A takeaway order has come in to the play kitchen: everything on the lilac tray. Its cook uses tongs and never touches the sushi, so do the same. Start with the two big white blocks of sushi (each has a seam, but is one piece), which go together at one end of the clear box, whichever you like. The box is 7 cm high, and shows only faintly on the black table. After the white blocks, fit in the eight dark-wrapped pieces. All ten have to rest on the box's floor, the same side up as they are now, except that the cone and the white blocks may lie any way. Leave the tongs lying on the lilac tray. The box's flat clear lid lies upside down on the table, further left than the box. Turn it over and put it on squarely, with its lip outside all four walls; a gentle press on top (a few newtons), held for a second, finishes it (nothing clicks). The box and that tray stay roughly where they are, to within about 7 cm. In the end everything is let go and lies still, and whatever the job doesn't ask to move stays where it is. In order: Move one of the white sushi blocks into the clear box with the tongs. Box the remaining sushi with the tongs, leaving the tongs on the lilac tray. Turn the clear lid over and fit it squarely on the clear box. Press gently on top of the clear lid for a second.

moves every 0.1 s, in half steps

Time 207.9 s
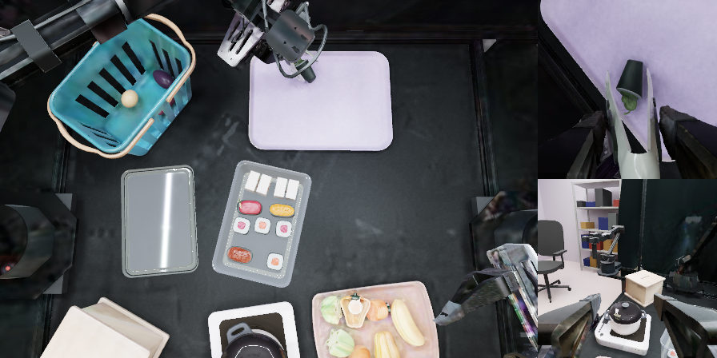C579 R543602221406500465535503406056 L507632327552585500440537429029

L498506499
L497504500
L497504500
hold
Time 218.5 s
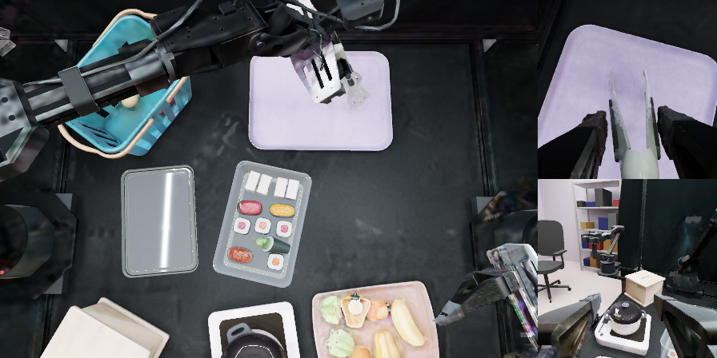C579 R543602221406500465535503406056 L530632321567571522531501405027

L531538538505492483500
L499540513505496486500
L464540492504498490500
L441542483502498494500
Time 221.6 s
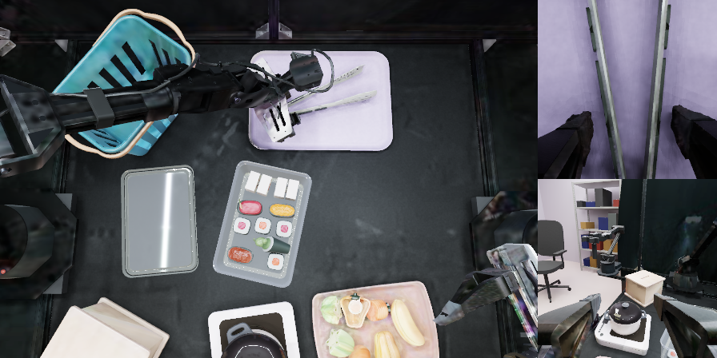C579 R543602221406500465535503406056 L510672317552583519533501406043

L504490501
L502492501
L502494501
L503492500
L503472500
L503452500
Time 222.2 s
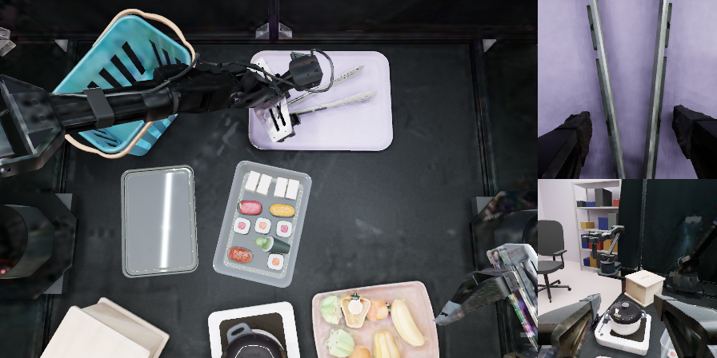C579 R543602221406500465535503406056 L510672317551584518534500406045

L495418493500496500500
L495392488499490502500
L477376469498482506500
L461374453496476510500
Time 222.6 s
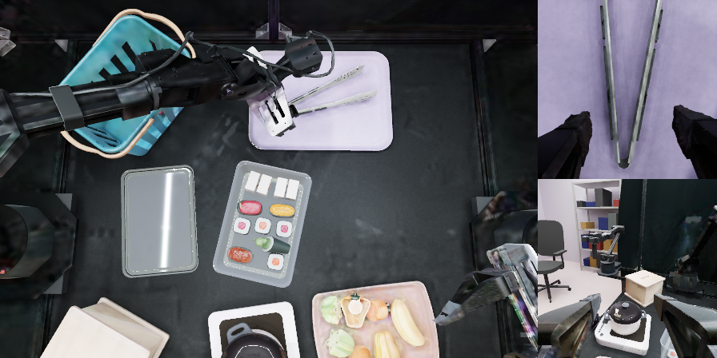C579 R543602221406500465535503406056 L506657314546586520544498410045

L433390431498466511510
L405416417498458511510
L380448406496452510506
L367470403498448509500
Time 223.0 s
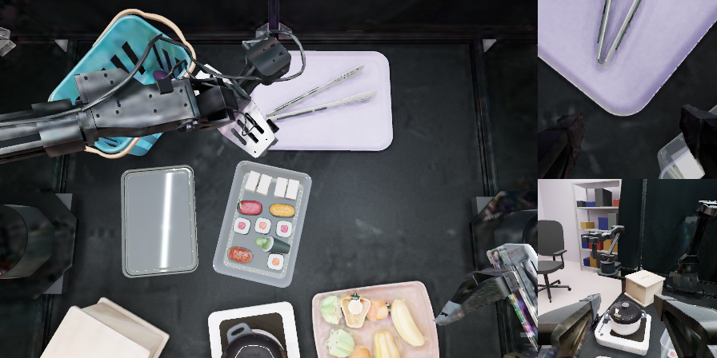C579 R543602221406500465535503406056 L493643302537589528565497424054

L359486400498446509500
L359494400498446509500
L357496402498446509500
L356498403498444511500
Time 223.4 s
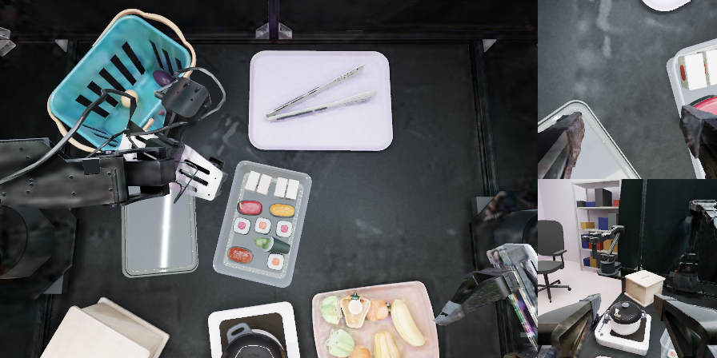C579 R543602221406500465535503406056 L467640282522591535591495458054

L365500411498450511500
L375502418498454511500
L404504440499466510500
L426506457499478510500
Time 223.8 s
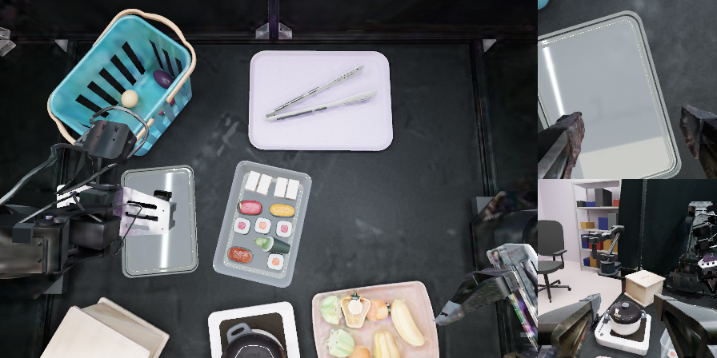C579 R543602221406500465535503406056 L450638269511592537598495483054

L456508480501490508500
L477510493502496507500
L487512499502498507500
L492514501503500508500
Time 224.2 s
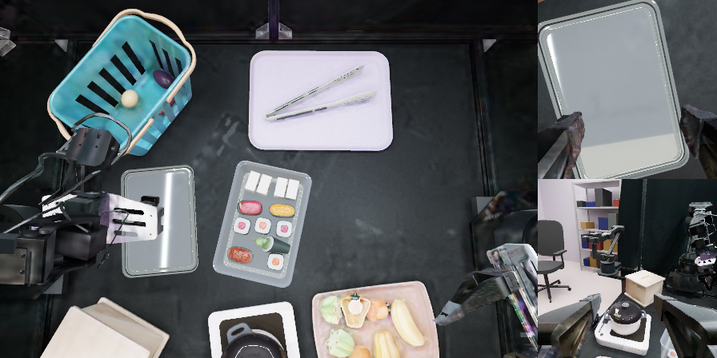C579 R543602221406500465535503406056 L445638267508593537599496488054

L492512501503502508500
L492512501502502507500
L494512500502502507500
L496508502
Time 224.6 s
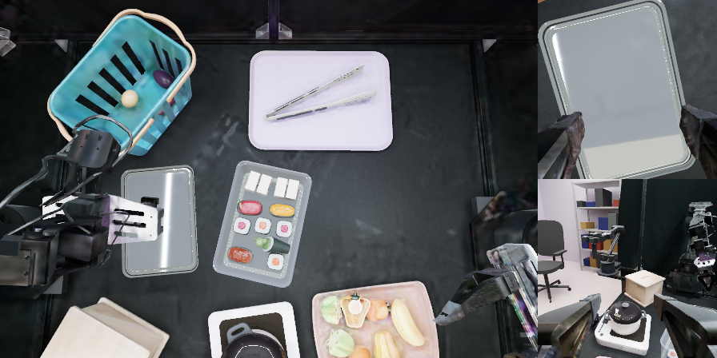C579 R543602221406500465535503406056 L444639267507593537599498488054

L499504502
hold
hold
hold
hold
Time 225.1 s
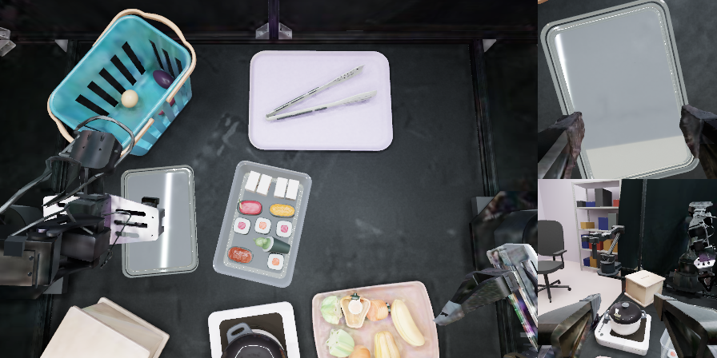C579 R543602221406500465535503406056 L444639267505592538599499488054

L515514495492496501469
L530528489483490501469
L561550482469482499481
L585562479457474497500
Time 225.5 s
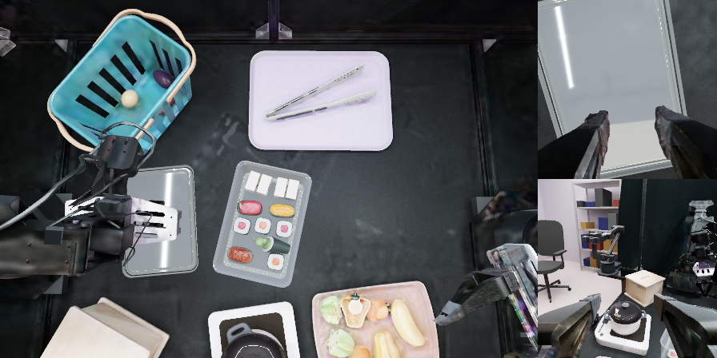C579 R543602221406500465535503406056 L449647264500596526600502493024

L584582483456474496500
L571596488459474496500
L548590500468480494500
L530580505478486494500
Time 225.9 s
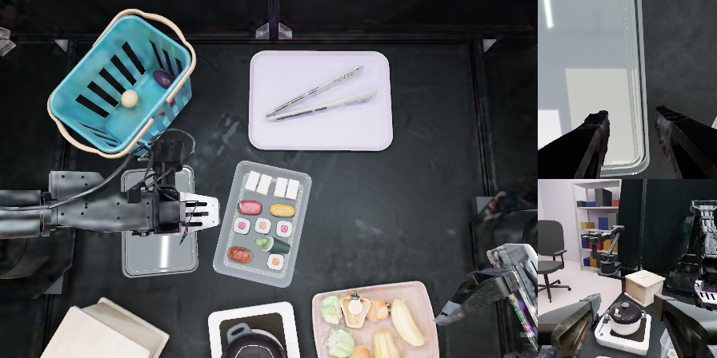C579 R543602221406500465535503406056 L459664262499600505600501503024

L517560507488490495500
L508550507493492496500
L503540505497496497500
L500538506
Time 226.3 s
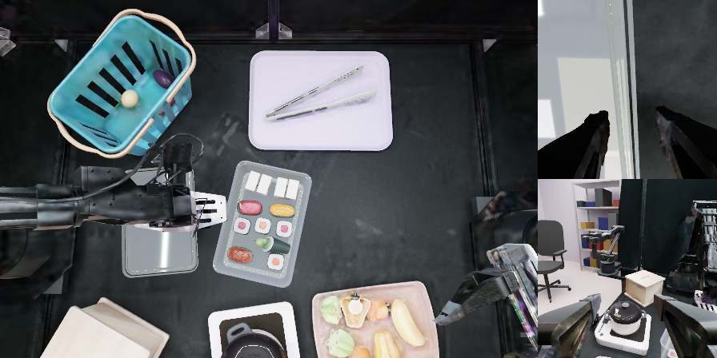C579 R543602221406500465535503406056 L460673262499600501600501505024

L502522504
L499508504
L502498504
L502498504
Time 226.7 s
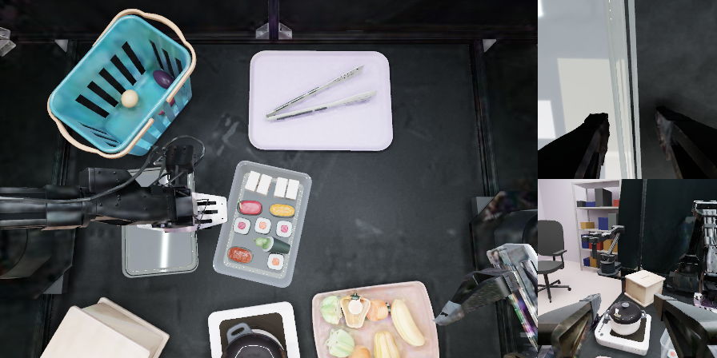C579 R543602221406500465535503406056 L460676262499600501600500505024

L502498504
L500498506
L500498506
L500498503
hold
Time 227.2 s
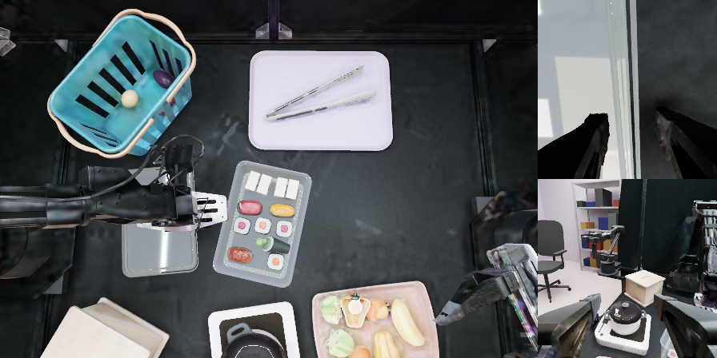C579 R543602221406500465535503406056 L460676262500600501600500506024

L502496501
L502496501
hold
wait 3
L503498500501500498475
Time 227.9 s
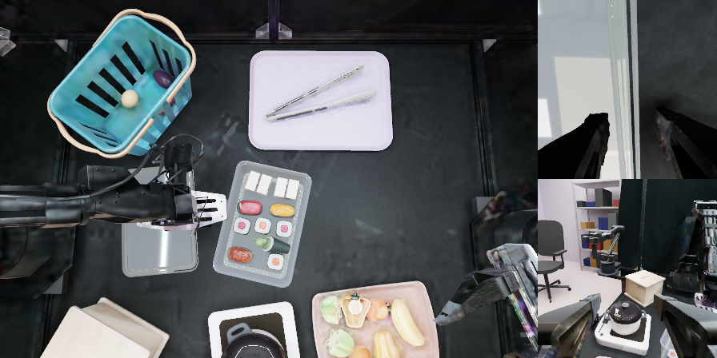C579 R543602221406500465535503406056 L460675263500600501600500506024

L500498500500500500475
L501498498500500500488
hold
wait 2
L500486497
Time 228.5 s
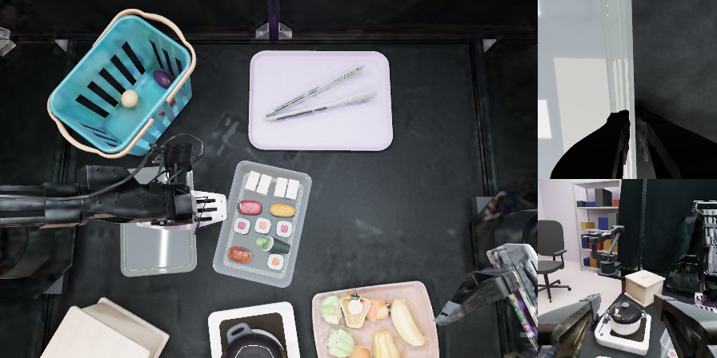C579 R543602221406500465535503406056 L460675263500600501600500506001

L501470496
L509442484
L517420472
L537398466
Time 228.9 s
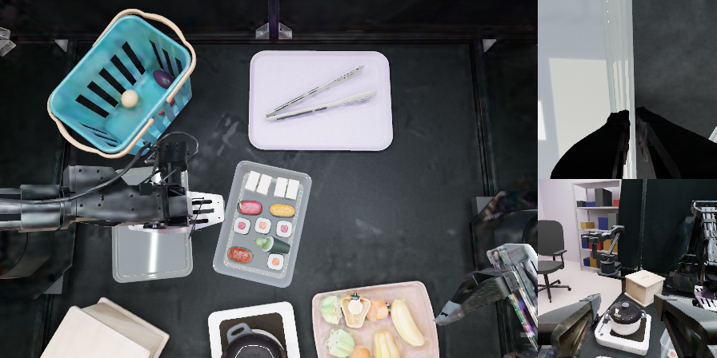C579 R543602221406500465535503406056 L460668261499600501600501508001

L552386468
L585408476500496497499
L609436481500488497499
L628472484500484497499
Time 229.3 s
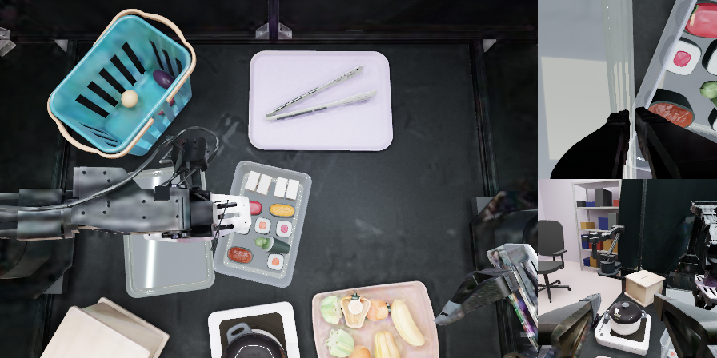C579 R543602221406500465535503406056 L474651257500600501599500513001

L635492485501484498499
L624504486500486500499
L610506487500488500499
L576514489501492498499
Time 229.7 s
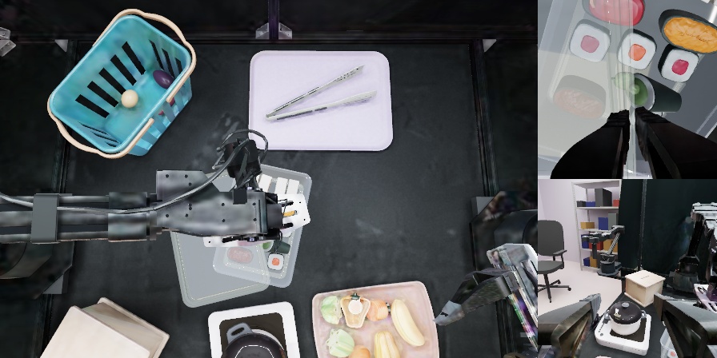C579 R543602221406500465535503406056 L493652256499600501597501522001

L550524491
L528530492
L519532493
L514518493
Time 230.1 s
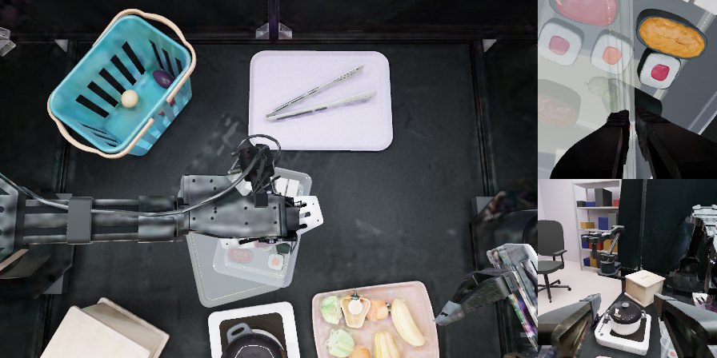C579 R543602221406500465535503406056 L497656256500600501597500524001

L508510494
L505504494
L502504494
L504502493
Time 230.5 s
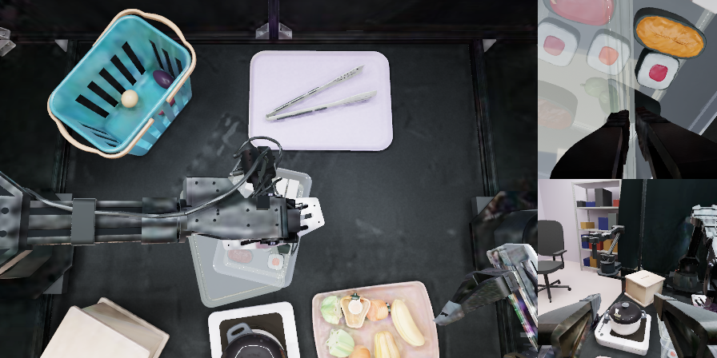C579 R543602221406500465535503406056 L498657255500600501597500523001

L504500495
hold
L503496503
L504496501
L502498501
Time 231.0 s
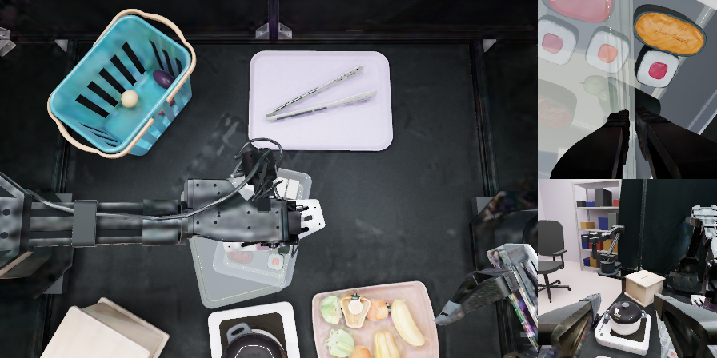C579 R543602221406500465535503406056 L498658255500600501597500523001

hold
hold
hold
L500500500500500500514
L500500500500500500509
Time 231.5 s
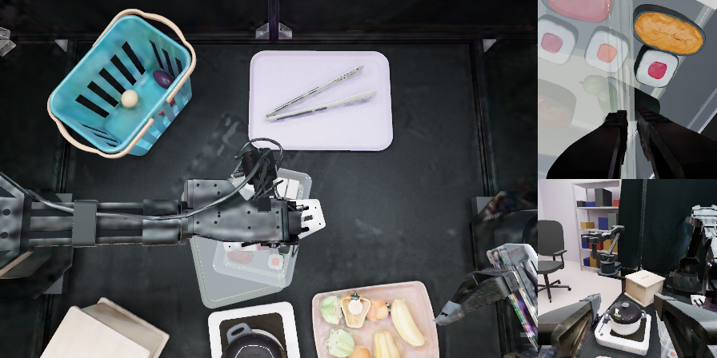C579 R543602221406500465535503406056 L498658255500600501597500523006

L500500500500500500505
hold
hold
hold
hold
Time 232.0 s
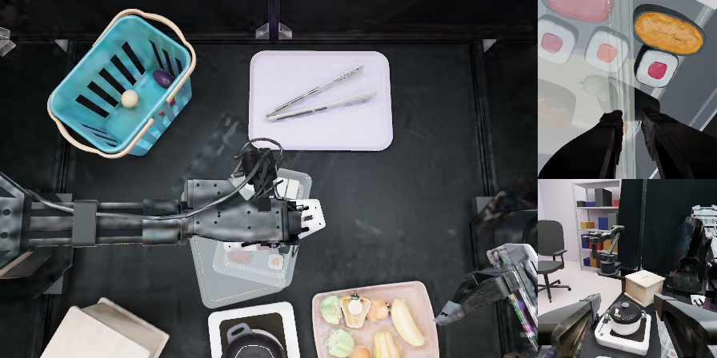C579 R543602221406500465535503406056 L498658255500600501597500523008

L497484500498500499531
L496468499497500497531
L470460492491500489519
L446452482484500478500
